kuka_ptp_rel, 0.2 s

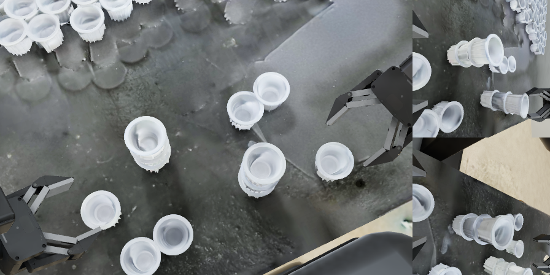R joints 4 -90 31 -112 -35 -17 58, 262 -257 98, -16 76 -64, 98 21 0, 71. L joints -2 67 -25 -126 33 21 -43, 335 131 97, 12 -82 -56, -99 -13 -1, 74. Camera 162 21 753, 28 -13 -95, -42 -91 0

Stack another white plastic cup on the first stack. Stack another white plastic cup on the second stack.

R: PTP_REL {A1 0.19, A2 0.33, A3 0.21, A4 0.93, A5 0.40, A6 -0.74, A7 0.21}
R: GRIP(70.4)
L: PTP_REL {A1 3.06, A2 0.83, A3 1.25, A4 0.50, A5 1.27, A6 -2.54, A7 2.05}
L: GRIP(73.2)
